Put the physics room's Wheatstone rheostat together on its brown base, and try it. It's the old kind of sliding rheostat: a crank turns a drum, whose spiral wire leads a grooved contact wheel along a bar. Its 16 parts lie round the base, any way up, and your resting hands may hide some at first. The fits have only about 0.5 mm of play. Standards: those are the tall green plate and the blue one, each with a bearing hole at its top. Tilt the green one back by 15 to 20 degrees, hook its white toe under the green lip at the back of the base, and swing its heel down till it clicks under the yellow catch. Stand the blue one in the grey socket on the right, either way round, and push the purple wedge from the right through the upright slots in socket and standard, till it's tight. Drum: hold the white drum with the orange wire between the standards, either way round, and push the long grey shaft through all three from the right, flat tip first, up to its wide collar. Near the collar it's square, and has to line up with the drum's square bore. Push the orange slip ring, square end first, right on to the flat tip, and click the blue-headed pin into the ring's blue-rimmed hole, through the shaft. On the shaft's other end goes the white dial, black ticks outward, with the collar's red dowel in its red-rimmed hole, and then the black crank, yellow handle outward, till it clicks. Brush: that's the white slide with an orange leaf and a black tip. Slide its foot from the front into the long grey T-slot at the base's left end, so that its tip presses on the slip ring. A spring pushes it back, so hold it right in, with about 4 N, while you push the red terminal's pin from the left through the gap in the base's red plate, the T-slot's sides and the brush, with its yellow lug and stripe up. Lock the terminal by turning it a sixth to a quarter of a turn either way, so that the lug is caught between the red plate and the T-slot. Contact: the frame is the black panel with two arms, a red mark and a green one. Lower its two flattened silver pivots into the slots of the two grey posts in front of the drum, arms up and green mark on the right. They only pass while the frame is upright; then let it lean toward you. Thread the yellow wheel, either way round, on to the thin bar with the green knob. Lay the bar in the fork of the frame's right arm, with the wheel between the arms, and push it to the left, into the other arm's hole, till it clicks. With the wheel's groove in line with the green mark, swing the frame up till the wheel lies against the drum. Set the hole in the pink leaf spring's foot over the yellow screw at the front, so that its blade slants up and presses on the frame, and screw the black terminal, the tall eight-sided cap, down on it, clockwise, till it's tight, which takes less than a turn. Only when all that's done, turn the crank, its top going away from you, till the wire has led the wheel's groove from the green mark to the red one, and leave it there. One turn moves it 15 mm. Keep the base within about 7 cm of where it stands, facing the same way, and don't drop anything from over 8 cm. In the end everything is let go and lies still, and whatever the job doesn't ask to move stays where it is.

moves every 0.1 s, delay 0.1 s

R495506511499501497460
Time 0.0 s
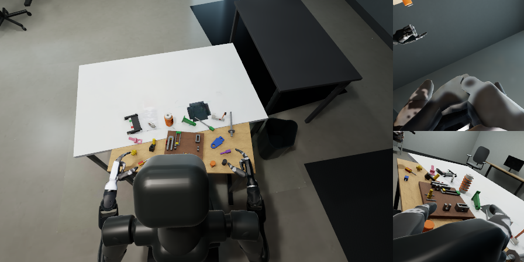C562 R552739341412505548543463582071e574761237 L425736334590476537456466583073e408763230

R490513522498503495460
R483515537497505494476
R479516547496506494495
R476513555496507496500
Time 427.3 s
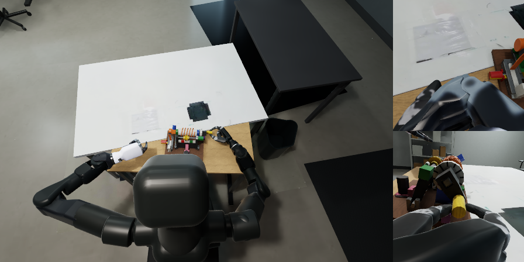C562 R526763390400500506506490599017e582750298 L430744361508571570599498490049e361705282

R499505482
R499503480
R499498480
R500496481
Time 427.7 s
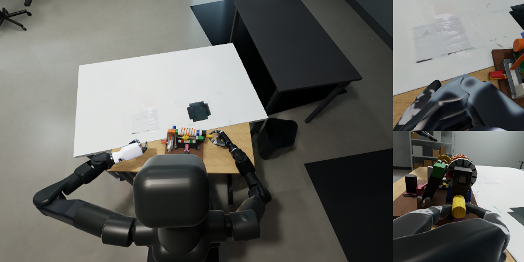C562 R525764383400500506506490599017e584752293 L430744361508571570599498490049e361705282

R500491483e506504483
R501489485e506503485
R500486488
R500484491
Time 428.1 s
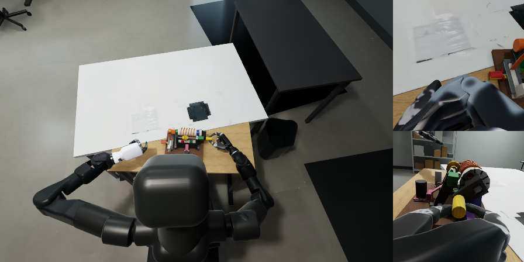C562 R525760378400500506506489599017e586752288 L430744361508571570599498490049e361705282

R501482496
R501480499
R502481504
R502481507
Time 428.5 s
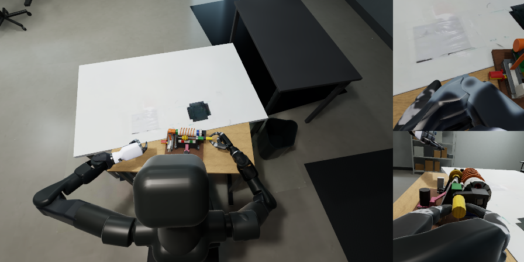C562 R525755377400500506505490599017e589751288 L430744361508571570599498490049e361705282

R501481511
R502482514
R502486517
R503489520
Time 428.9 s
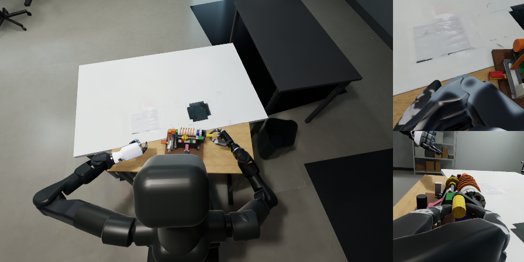C562 R525750381400501504504490599017e589749292 L430744361508571570599498490049e361705282

R502494521
R502499522
R502505520
R502508519
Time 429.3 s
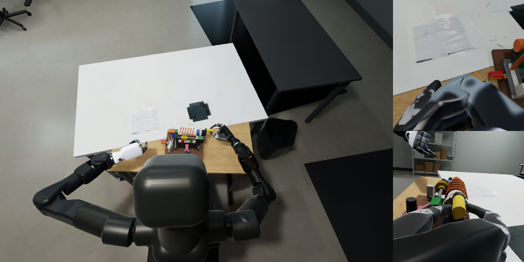C562 R526748388400500505505489599017e587748297 L430744361508571570599498490049e361705282

R502513515
R501515513
R501517509
R500520505
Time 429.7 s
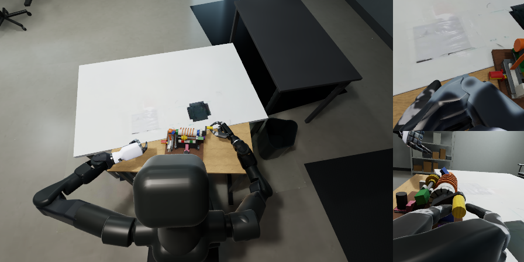C562 R527753393400500505505488599017e584747301 L430744361508571570599498490049e361705282

R499520500
R499520497
R499520492
R499519489
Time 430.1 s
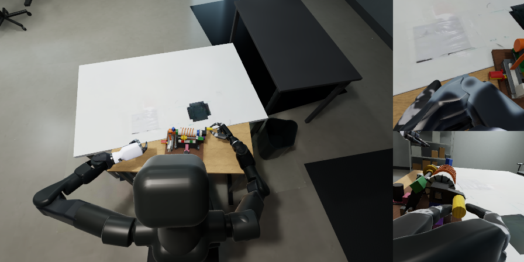C562 R527759393400500506506488599017e581749301 L430744361508571570599498490049e361705282

R498517484
R499514482
R499509481
R499505480
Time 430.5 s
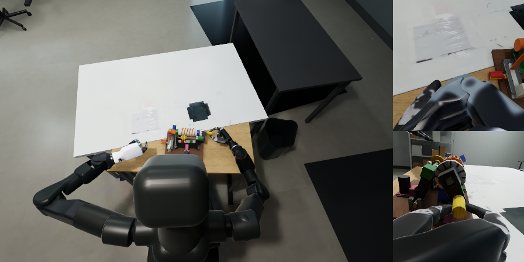C562 R526764388400500506506489599017e582752296 L430744361508571570599498490049e361705282

R499499480e503508480
R500496481e504507480
R500493483
R500490485
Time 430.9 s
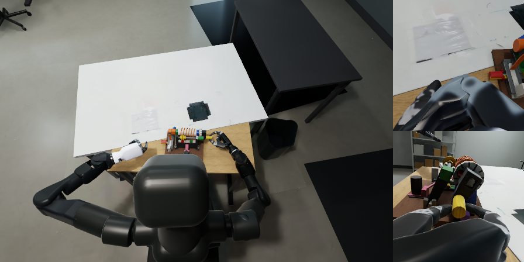C562 R525763381400500505505490599017e583754290 L430744361508571570599498490049e361705282

R500486488
R501484490
R501482494
R501481498
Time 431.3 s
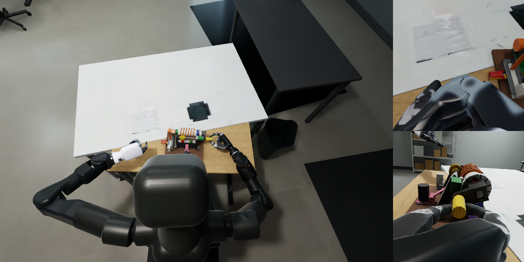C562 R525757377400500506506489599017e586754287 L430744361508571570599498490049e361705282

R501487500
R501494500
R501497500
R501498500
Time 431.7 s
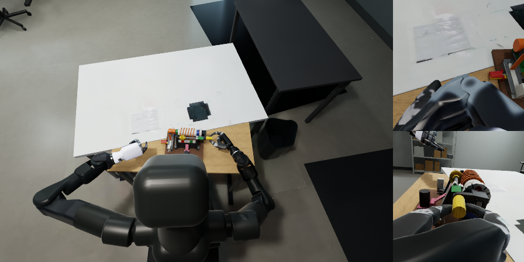C562 R525755377400500506506489599017e587753286 L430744361508571570599498490049e361705282

R501498500
R501498500
R501498500
hold
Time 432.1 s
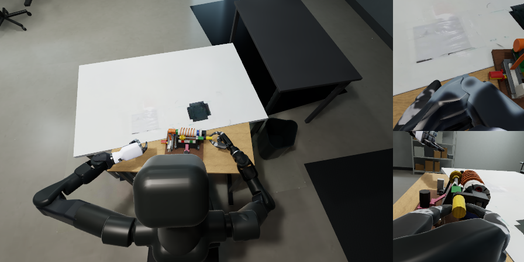C562 R525755377400500505505489599017e587753287 L430744361508571570599498490049e361705282

hold
hold
hold
R500501500500500500528
R499501500500500500528
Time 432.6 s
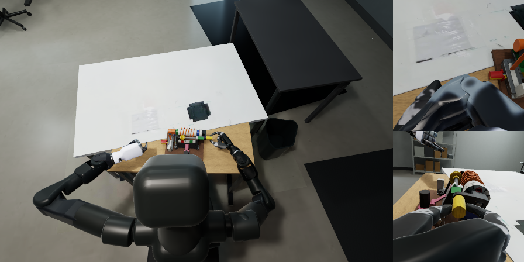C562 R525754377400500505505489599018e587753287 L430744361508571570599498490049e361705282

R499501499500500500518
R499501498500501500505
R503502498
R506503499
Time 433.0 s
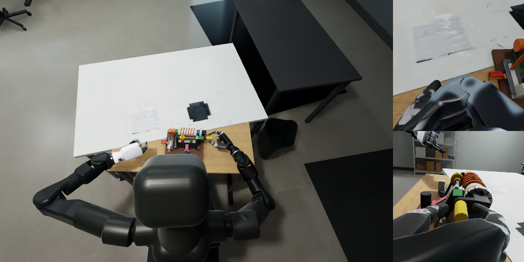C562 R524753376400500504504488599034e587753286 L430744361508571570599498490049e361705282

R507504500
R508504500
R509502499
R508502500
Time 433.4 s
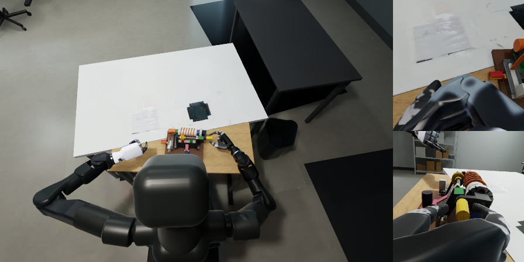C562 R526754376400500504504489599034e588752286 L430744361508571570599498490049e361705282

R509502500
R509502500
R508502500
R508503500
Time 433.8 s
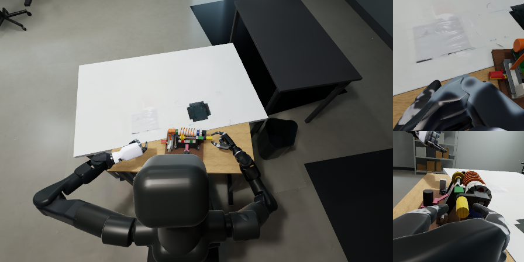C562 R529754376400500505505489599034e589752285 L430744361508571570599498490049e361705282

R509503499
R508502500
R509502500
R509502500
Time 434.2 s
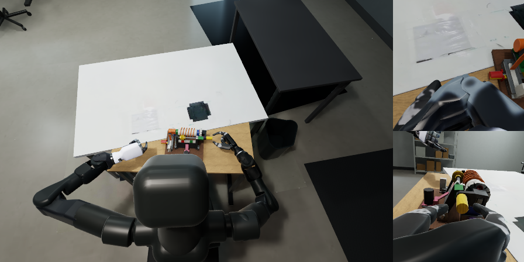C562 R531754376400500504504489599034e591751285 L430744361508571570599498490049e361705282

R508502500
R505503500
R502502500
R502502500
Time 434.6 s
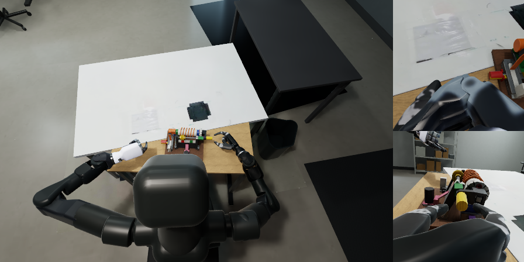C562 R532754376400500505505489599034e591751285 L430744361508571570599498490049e361705282

R502502500
R502502500
R501502500
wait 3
R508499500
R516499498
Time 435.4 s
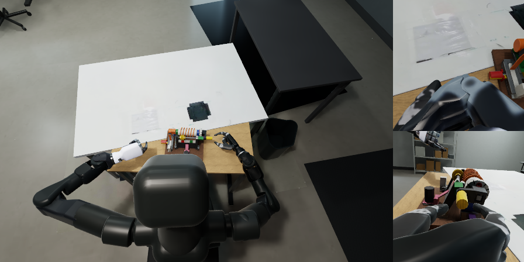C562 R533754376400500505505489599034e592750284 L430744361508571570599498490050e361705282

R524492494
R527487490501501500500
R524478482
R519473475
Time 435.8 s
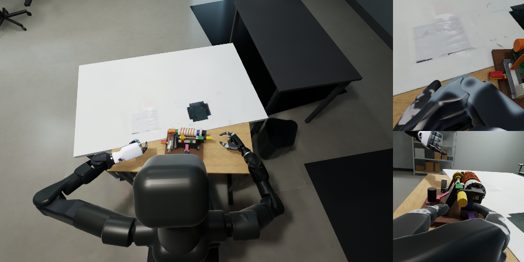C562 R542749373400498506506488599034e597748280 L430744361508571570599498490050e361705282

R513476474
R511482477
R506489482498500498500
R504491485498499498500
